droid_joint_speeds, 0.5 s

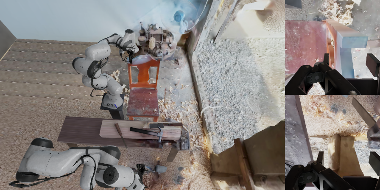R joints -3 -61 -5 -160 -2 126 -8, 353 -375 393, 46 0 -89, -2 100 -1, 82. L joints 51 -36 12 -148 10 114 56, 149 664 309, -2 4 -100, 0 100 4, 68. Camera 333 -379 1391, -3 51 -86, 100 7 0

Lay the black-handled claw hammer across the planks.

[0.11, 0.22, 0.27, 0.02, 0.12, 0.04, 0.29, 0.25, 0.00, -0.07, -0.01, 0.25, 0.00, -0.32, 0.04, 0.10]
